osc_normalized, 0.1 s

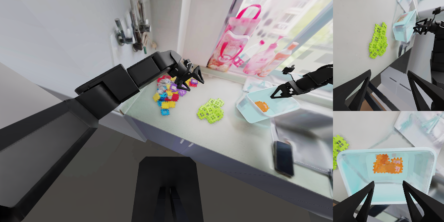R 547 -578 149, 17 4 -98, 26 -97 0, 65. L 566 -120 193, -28 -77 -57, -20 -54 82, 84. Base. Camera 218 23 531, 51 0 -86, 1 -100 1

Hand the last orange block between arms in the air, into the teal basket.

[0.009, 0.002, 0.023, 0.005, -0.006, -0.002, -0.30, 0.000, 0.000, 0.000, 0.000, 0.000, 0.000, -0.69, 0.000, 0.000, 0.000]
